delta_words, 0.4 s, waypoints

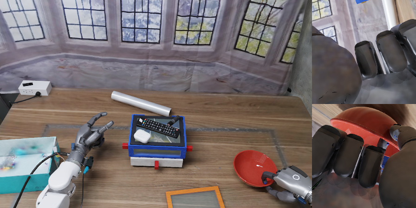R 426 873 497, -28 88 39, 23 46 -86, 5, tips -40 -154 231, -40 -166 230, -17 -140 136, 2 -141 135, 18 -144 125. L -157 762 693, 90 -9 42, -34 46 82, 96, tips -74 112 227, -76 225 225, -28 144 137, -6 148 132, 11 152 128. Camera 918, 2 69 72, 100 -3 0

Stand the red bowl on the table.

R left 2 down 1 away 1 tipaway 0 open 30t492514506i495485506
